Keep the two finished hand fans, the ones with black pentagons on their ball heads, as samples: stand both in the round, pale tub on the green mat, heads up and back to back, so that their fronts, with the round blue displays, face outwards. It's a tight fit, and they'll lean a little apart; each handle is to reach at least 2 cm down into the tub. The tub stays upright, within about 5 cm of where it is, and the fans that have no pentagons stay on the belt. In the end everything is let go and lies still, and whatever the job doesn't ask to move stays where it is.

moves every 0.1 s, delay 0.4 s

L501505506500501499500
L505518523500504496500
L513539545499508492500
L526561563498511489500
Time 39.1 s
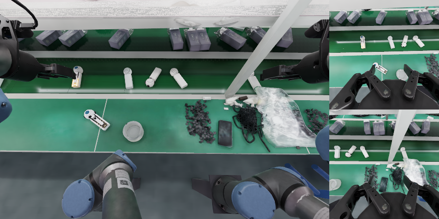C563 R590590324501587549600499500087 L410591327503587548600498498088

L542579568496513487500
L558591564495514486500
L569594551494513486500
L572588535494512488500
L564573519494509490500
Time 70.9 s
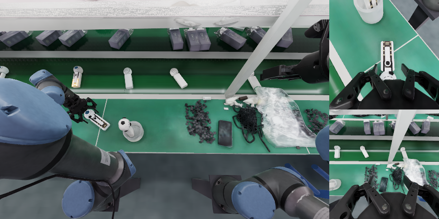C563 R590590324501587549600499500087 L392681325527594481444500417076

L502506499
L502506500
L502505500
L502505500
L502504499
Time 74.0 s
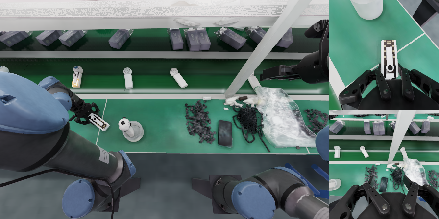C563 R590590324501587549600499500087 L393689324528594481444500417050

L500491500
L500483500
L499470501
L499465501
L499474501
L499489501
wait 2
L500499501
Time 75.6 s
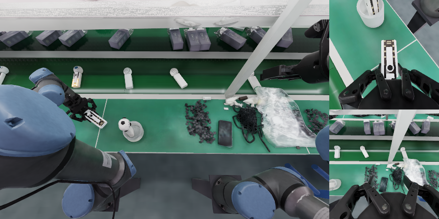C563 R590590324501587549600499500087 L395677324527594479446497416050

L522491504491494510490
L524490504491493512490
L526489504491493513490
L527489503491493515490
L528487503492493516490
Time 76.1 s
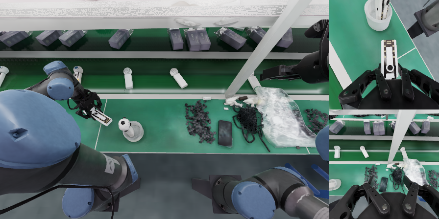C563 R590590324501587549600499500087 L402674325519593470453482414050

L529486503494493518490
L530485503495493518490
L531485503497493519490
L532484503498493520490
L533483502500494521490
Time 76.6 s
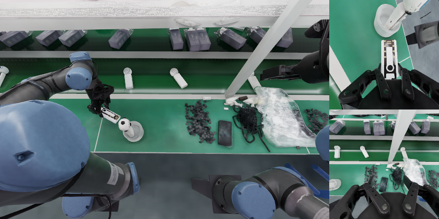C563 R590590324501587549600499500087 L414669327502591458470461413050

L533482502502494521490
L533481501504495520490
L533481501506495520490
L533482500507496519490
L532482500508496519490
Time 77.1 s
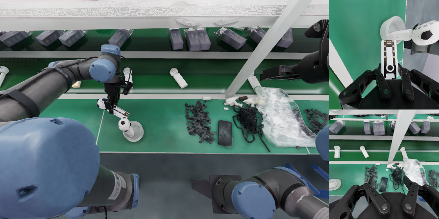C563 R590590324501587549600499500087 L430661328476586454496452412050

L531483499509497517490
L530483499510497516490
L529484498510498514490
L527485498510498512490
L524487498510499510490
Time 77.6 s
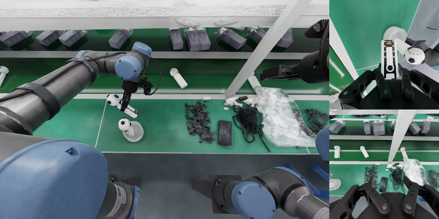C563 R590590324501587549600499500087 L445652328453579461515464408050

L521488498509499509490
L518490498508499508490
L515492498506499506490
L511494498505500504490
L507496499503500502490
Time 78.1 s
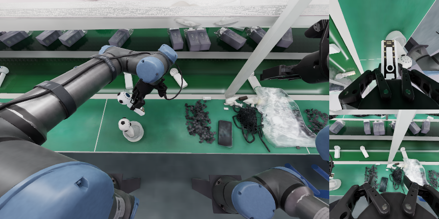C563 R590590324501587549600499500087 L457645328439575472523483404050

L503498500
hold
hold
hold
hold
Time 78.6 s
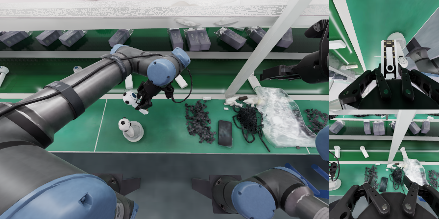C563 R590590324501587549600499500087 L462643327435572477524491403050

L500502497499500502490
L499507489498498507490
L497513478496497514490
L496516470495497521490
L495517466494499525490
L495514467496501528490
L495510470497503527490
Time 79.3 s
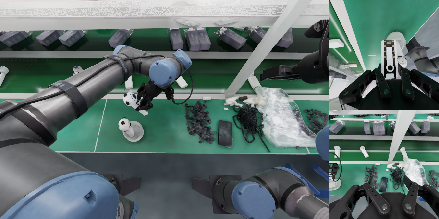C563 R590590324501587549600499500087 L461645324430567474527491404050

L496506476499505525490
L497504483499505519490
L499502490500504513490
L499501495500502506490
hold
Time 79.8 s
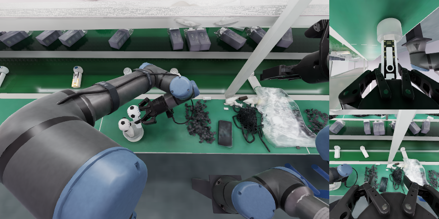C563 R590590324501587549600499500087 L460650311411535472529496404050

hold
hold
hold
L498504500500500499490
L497507501
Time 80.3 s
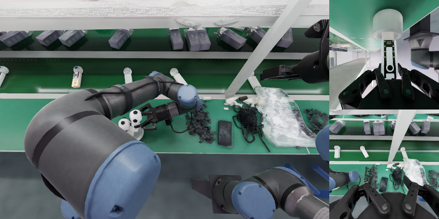C563 R590590324501587549600499500087 L459651307405521476525500403050

L494508500500500498490
L493507500500500497490
L493506499
L494505500
L496505499
L498505500501500499490
L499505500
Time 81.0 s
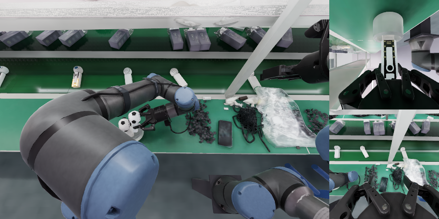C563 R590590324501587549600499500087 L457653307406523476525500403050

L499505500
L499505500
L499505500
L499506500
L499506500
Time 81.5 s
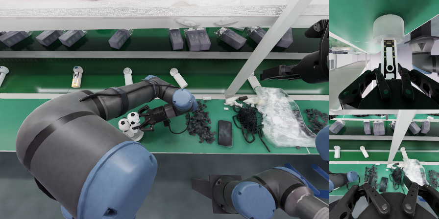C563 R590590324501587549600499500087 L456656307406525476524500403050

L499506500
L499505500
L499506500
L499506500
L499506500500499499490
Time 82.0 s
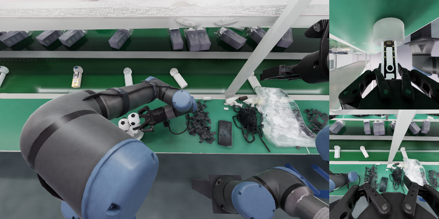C563 R590590324501587549600499500087 L456658307406525476524500403050

L499505500
L500504499
L500504499
L500500500
hold
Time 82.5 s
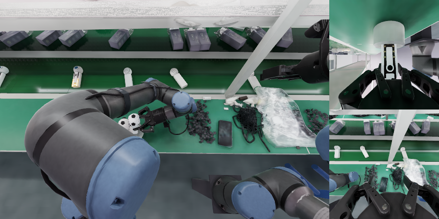C563 R590590324501587549600499500087 L456660307406526476525500403050

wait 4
L500501500
hold
L499501500500500499490
hold
L498501500
L499501500500500501490
hold
L499501500500500500490
hold
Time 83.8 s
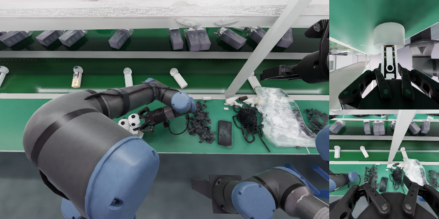C563 R590590324501587549600499500087 L456661307407527476525500403050

hold
L499501500499500500490
L499501500498500501490
hold
L500501500
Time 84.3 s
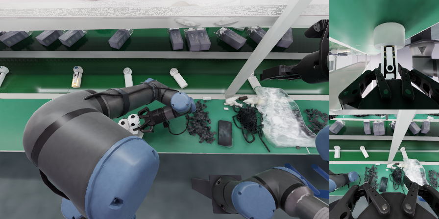C563 R590590324501587549600499500087 L455661307407527476525500403050

L500502500501500499490
L500502500
L500502500
L500500500
hold
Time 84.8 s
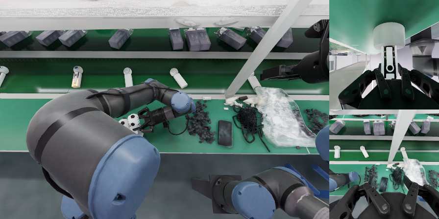C563 R590590324501587549600499500087 L455661307406526476525499403050

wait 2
L500500500500500500524
L500500500500500500524
L500500500500500500524
L500500500500500500517
hold
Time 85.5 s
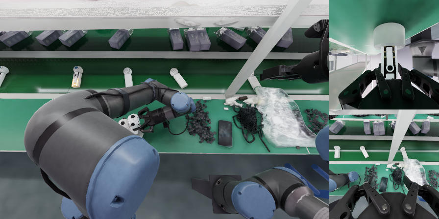C563 R590590324501587549600499500087 L455662307407526476525499403050

hold
hold
hold
hold
hold
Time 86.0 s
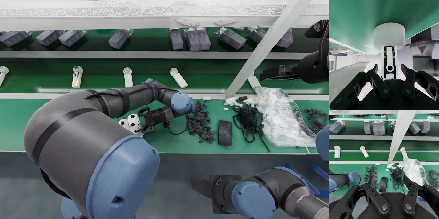C563 R590590324501587549600499500087 L455662307407526476525500403074

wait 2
L506495502
L513490503
L523483506500500500506
L527480506500500500506
L530478508500500500509
L530479507
L530479508500500500507
L530478507
L520486505
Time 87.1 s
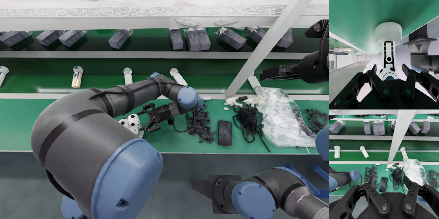C563 R590590324501587549600499500087 L463655309407526476525499403080

L509495501
hold
hold
hold
hold
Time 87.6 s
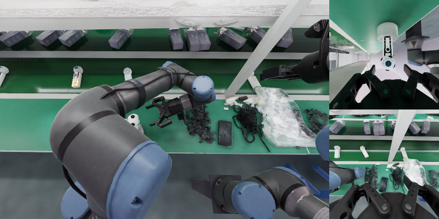C563 R590590324501587549600499500087 L474646312407526476525499403087

hold
hold
hold
hold
hold
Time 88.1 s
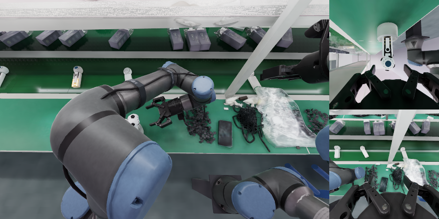C563 R590590324501587549600499500087 L475646312407527476525500403087

hold
hold
hold
hold
hold
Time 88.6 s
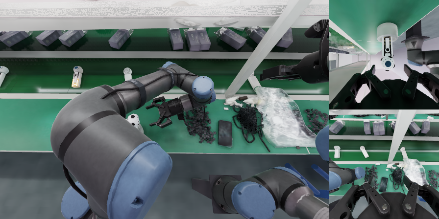C563 R590590324501587549600499500087 L475646312407526476525499403087

done
